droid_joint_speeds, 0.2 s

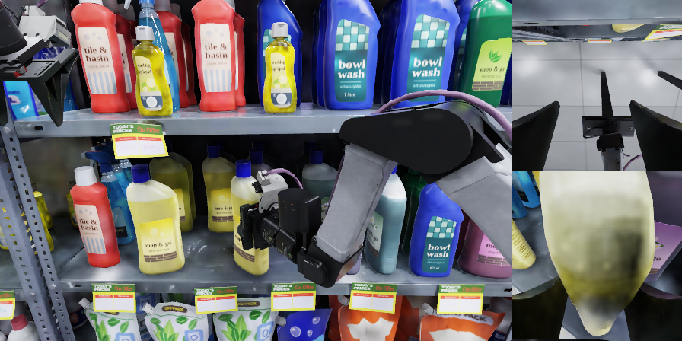R joints 46 136 60 73 13 1, 419 48 -261, 84 54 -6, 54 -84 0, 59. L joints 12 85 111 -88 5 11, 270 378 24, 48 2 -88, 0 -100 -2, 87. Camera -143 5 76, 94 5 -33, 4 -100 -2

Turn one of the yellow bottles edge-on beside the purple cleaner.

[0.09, -0.07, -0.11, 0.01, 0.75, 0.06, 0.79, 0.00, 0.00, 0.00, 0.00, 0.00, 0.00, 0.00]
